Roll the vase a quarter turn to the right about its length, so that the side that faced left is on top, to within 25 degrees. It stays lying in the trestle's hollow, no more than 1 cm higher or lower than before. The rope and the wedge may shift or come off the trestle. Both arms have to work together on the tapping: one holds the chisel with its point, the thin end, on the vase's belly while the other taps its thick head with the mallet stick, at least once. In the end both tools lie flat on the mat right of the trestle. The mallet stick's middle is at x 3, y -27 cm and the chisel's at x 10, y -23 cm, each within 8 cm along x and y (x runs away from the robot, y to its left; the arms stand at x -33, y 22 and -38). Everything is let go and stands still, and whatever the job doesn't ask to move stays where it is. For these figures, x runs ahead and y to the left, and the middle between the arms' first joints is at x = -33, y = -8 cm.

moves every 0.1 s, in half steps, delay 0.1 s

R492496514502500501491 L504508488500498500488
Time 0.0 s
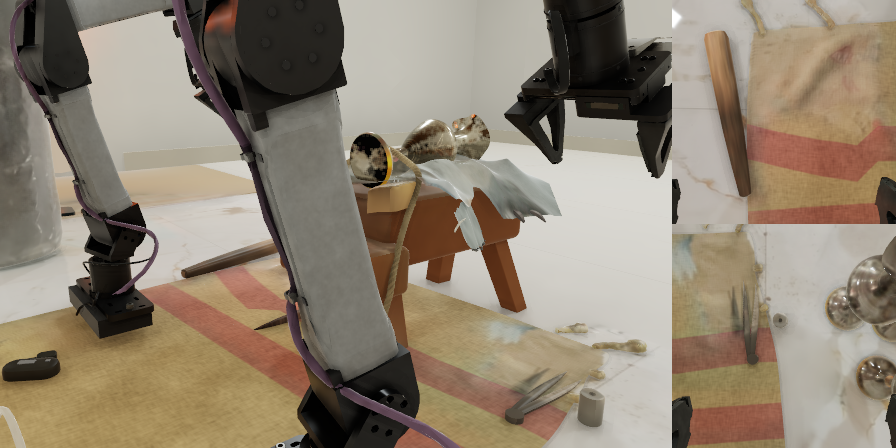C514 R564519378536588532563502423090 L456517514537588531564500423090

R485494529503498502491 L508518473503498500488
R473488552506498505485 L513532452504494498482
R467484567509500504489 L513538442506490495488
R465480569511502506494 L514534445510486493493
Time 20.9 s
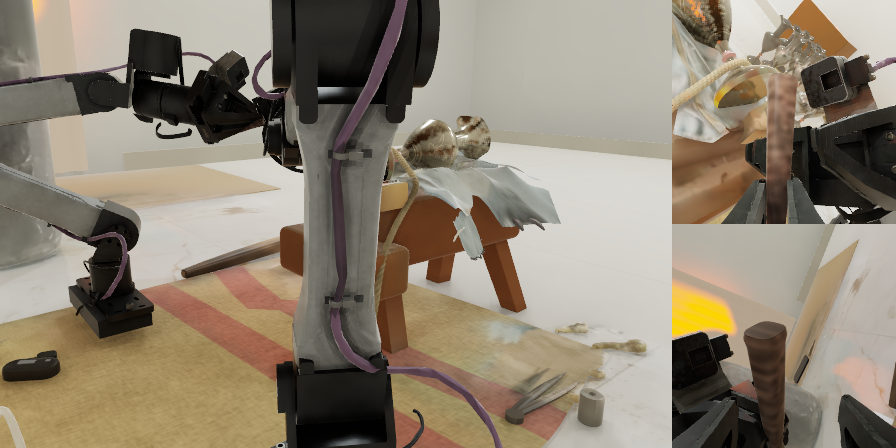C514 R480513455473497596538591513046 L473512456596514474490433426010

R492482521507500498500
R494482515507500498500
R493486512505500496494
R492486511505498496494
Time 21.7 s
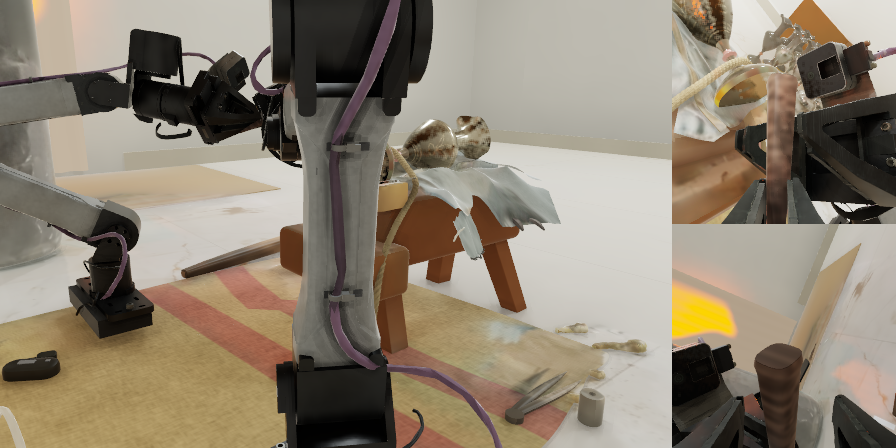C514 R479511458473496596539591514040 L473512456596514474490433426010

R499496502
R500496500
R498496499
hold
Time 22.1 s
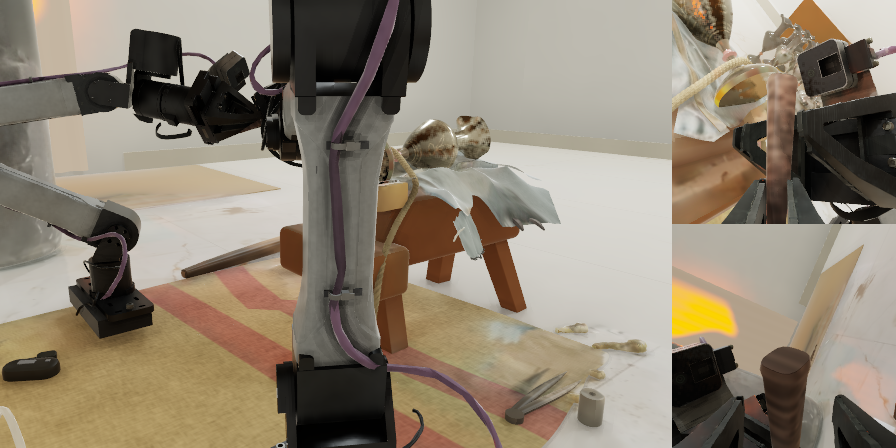C514 R479511459473495596540590515040 L473512456596514474490433426010

hold
R498500499500500500460
R500500500500500500460
R500500500500500500482
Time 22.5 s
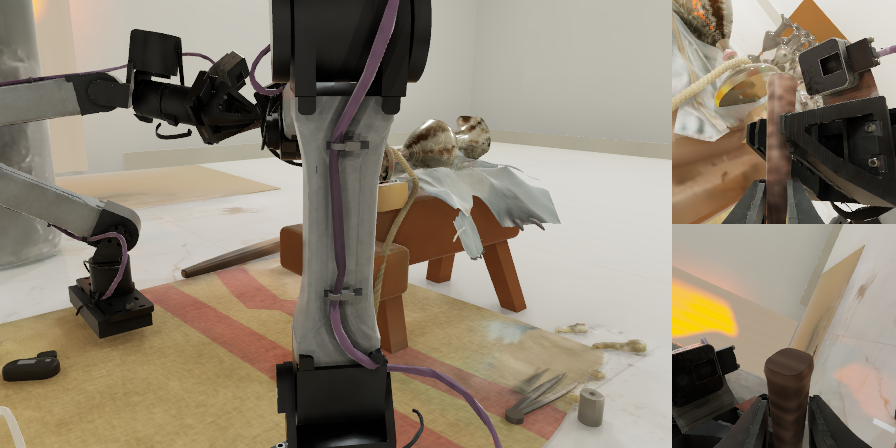C514 R479510459473495596540590515017 L473512456596514474490433426009

R500500500500500500486
R500500500500500500486
R500500500502500501486
L500502500499500502530
L500502500499500502530
L500502500499500502522
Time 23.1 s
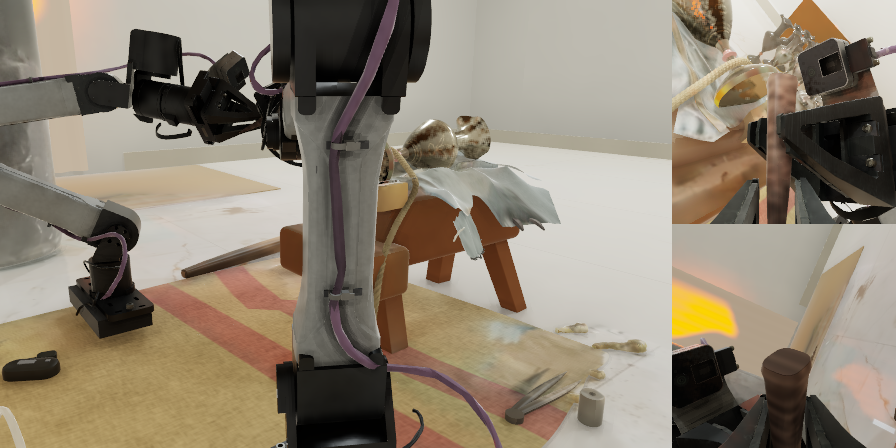C514 R479510459473495596540590516015 L473512456596514474490433426027

hold
hold
R500504500
R498506499 L490498503
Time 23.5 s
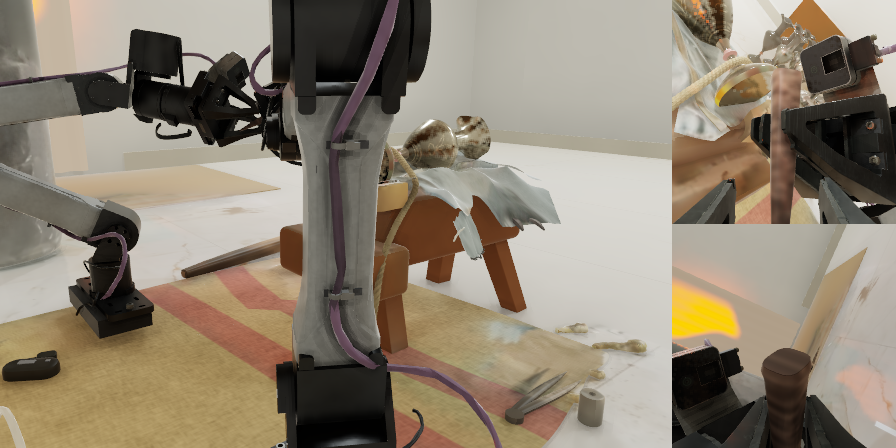C514 R479510459473494596540590517015 L473512456596515474490433426038

R498506499 L478496506
R500506500 L462500514500498503500
R500506500 L451502515503498502500
R500500500 L500500500500500500500
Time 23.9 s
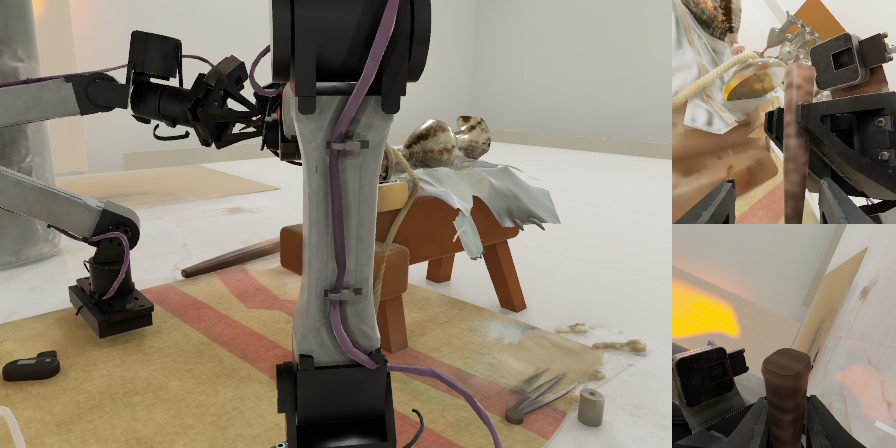C514 R479510459473494596540590517015 L472514457595517474492432427038

L500500500500500500500
L496492512502496497500
L496492502
L495490496
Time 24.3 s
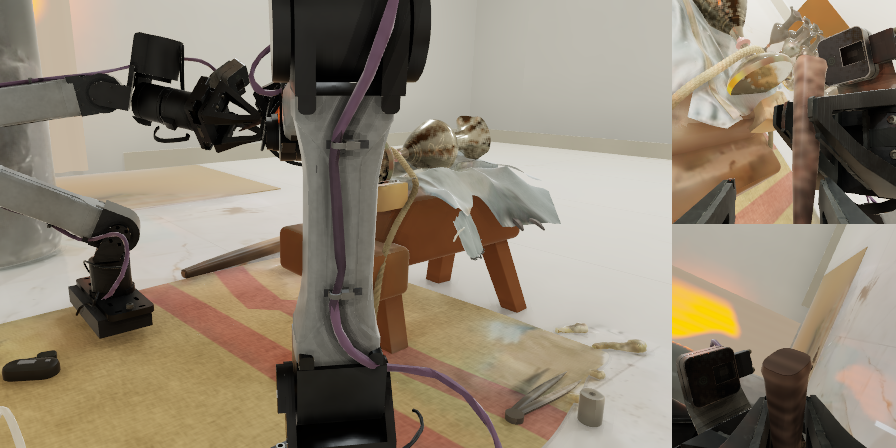C514 R479510459473494596540590517015 L473515457595518475494431428038

L497490498
L497490498
L497490498
L497490498
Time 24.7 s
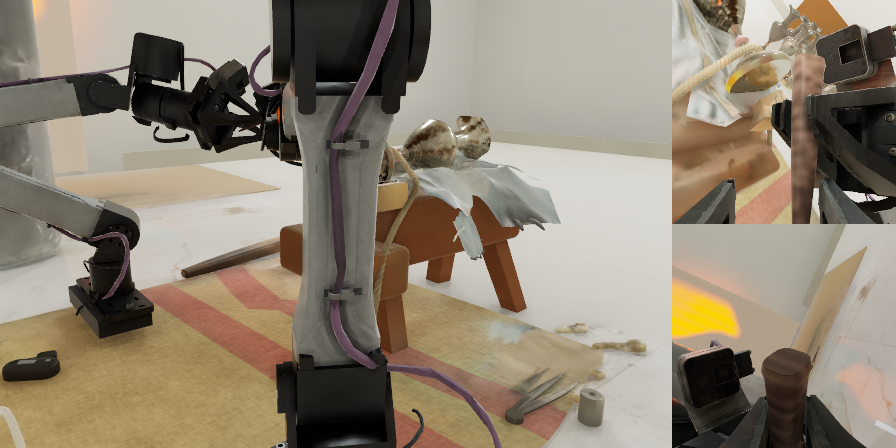C514 R479510459473494596540590516015 L473515457595518474494431428038

L497490498
L498492499
R500496500 L498494499
R500494500 L498494499
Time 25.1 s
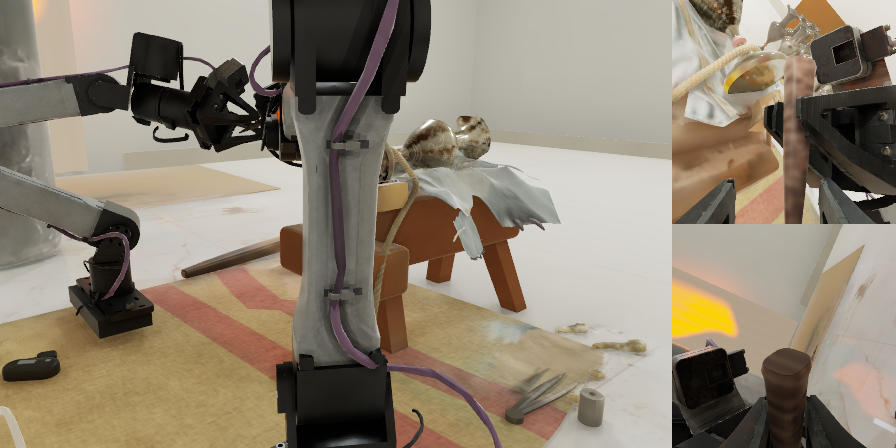C514 R479511459473495596540590515015 L472515456595518474493432427038

R500494500 L500494500
R510492503 L500494500
R522490504 L500494500
R543484510504500498490 L500494500
R560480513504502495490 L500496500
R560472510505502484490
R547468508505502474490
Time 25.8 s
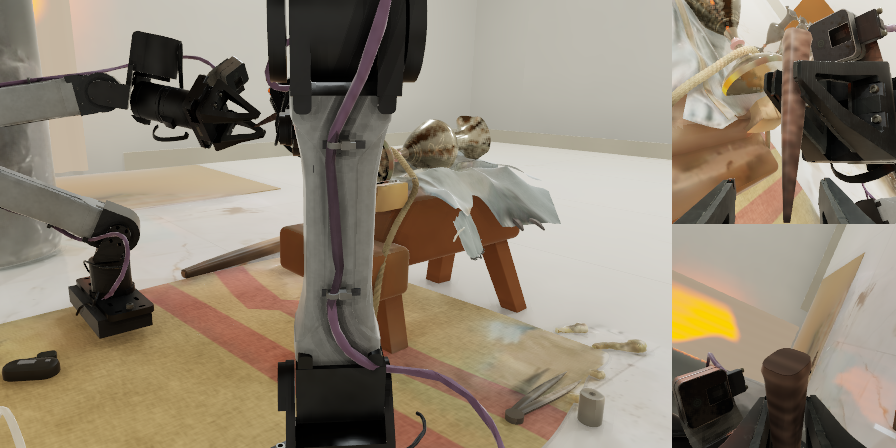C514 R485508460475494597540590516015 L472514456595517474492432427038

R532468504506502459490 L504508508502496504500
R527466500507502450490 L511516516504494508500
R532466501508504446490 L519536534506490519508
R538464503509504444490 L529560555507486530508
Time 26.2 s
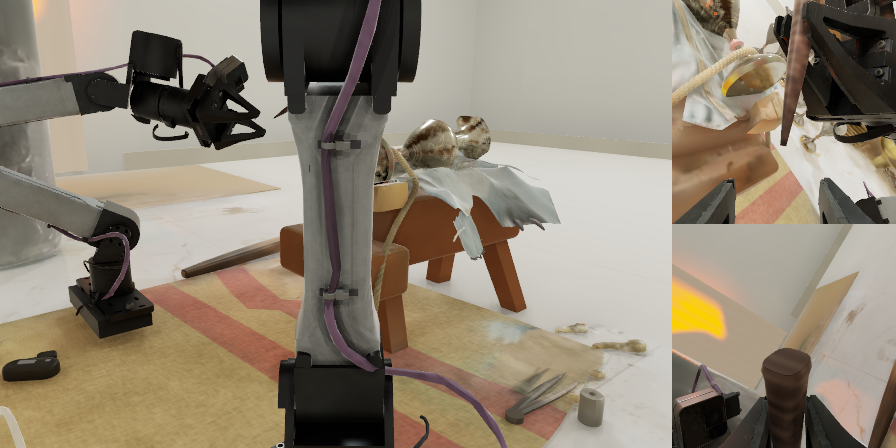C514 R491503462475495597554582518015 L472514457595518474493433426039

R532472501508504456490 L525560549505486529505
R534478505509504459490 L517568550509488532505
R537486508506502459490 L509566554511488531505
R539488512505502461490 L507560560510486530500
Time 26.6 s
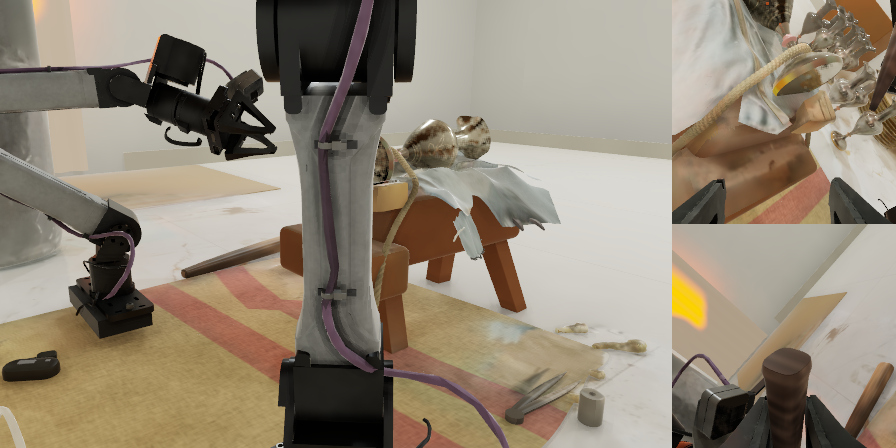C514 R496498463476495597570568521015 L476521465593531482507435424048

R544490515505502461490 L497568563509486532505
R543502520503502460490 L485572564509486534505
R542510521502502461490 L477568563510486533500
R543510520503502460490 L470568560509488532505
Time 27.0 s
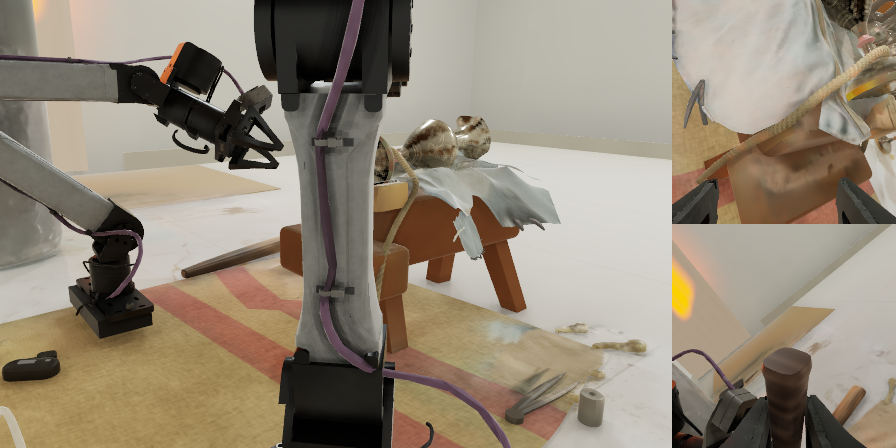C514 R503493464477495597581554522015 L477529475589545492523441422054

R542506517505502461490 L460570560509488532505
R545502517505502461490 L454570561509486532500
R545502517505502461490 L449570554509488532500
R544502515506502459490 L444570548509488532500
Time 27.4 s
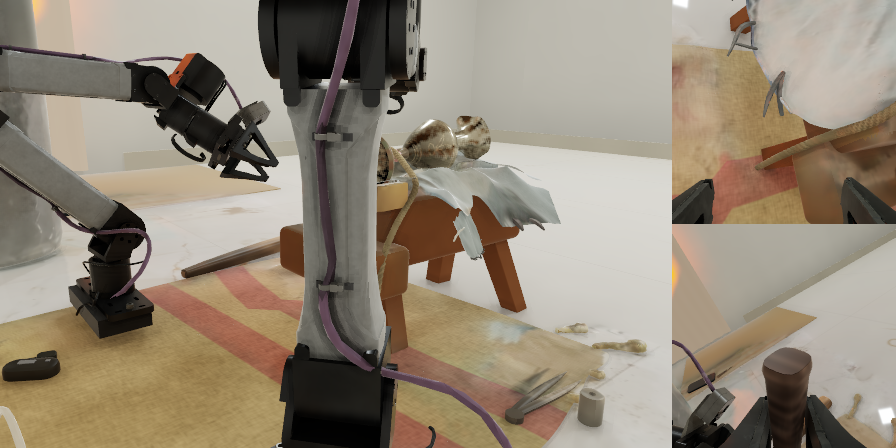C514 R510492467478496597590537522015 L471538488582557504538450422058

R542506514505502461490 L438572549509488532500
R542508511505502461490 L432578544506486532500
R543508513505504461490 L428586539506486532500
R543508513505504461490 L426592532505486534500
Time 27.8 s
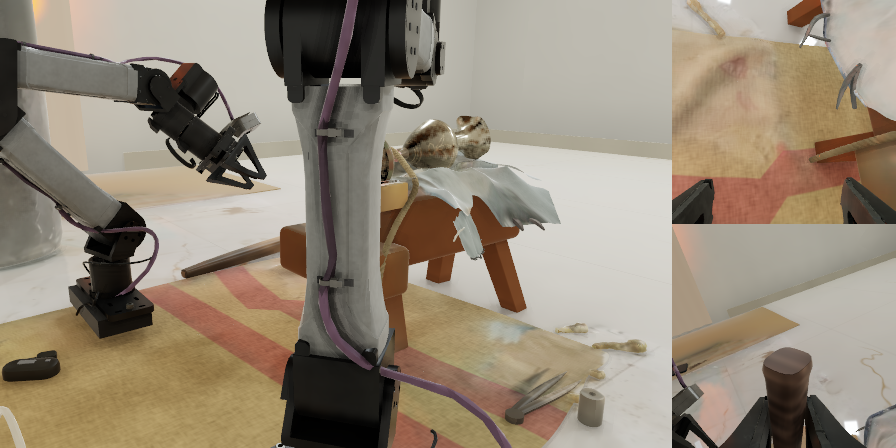C514 R517490468479496598596519522015 L462545497574565516551460424058

R544508515505504461490 L424592528505486534500
R544508515505504461490 L423586529507486533500
R546508515505504461490 L421584528507486533500
R546510515503502462490 L420582527506486532500
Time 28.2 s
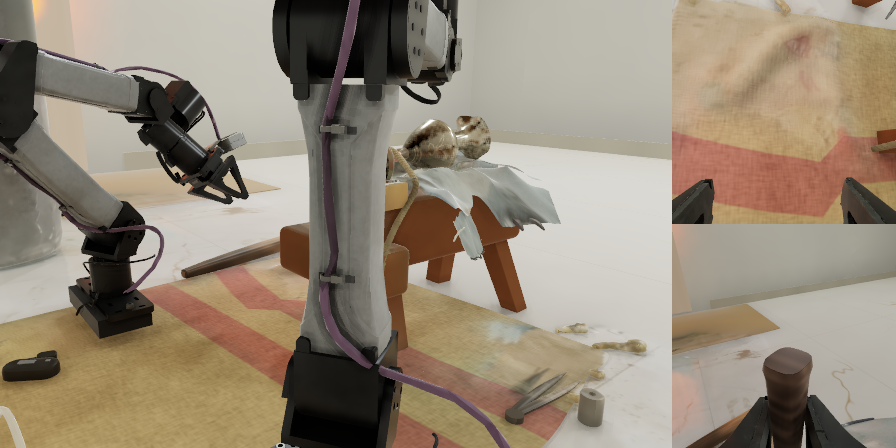C514 R522489470480495598598503521015 L453554503565572525561471426058

R546510515505502464490 L421578528507486530500
R544512515504502465490 L423574529507486530500
R530514513501502476490 L447558517505492524500
R522512511500500480490 L452552517504494521500
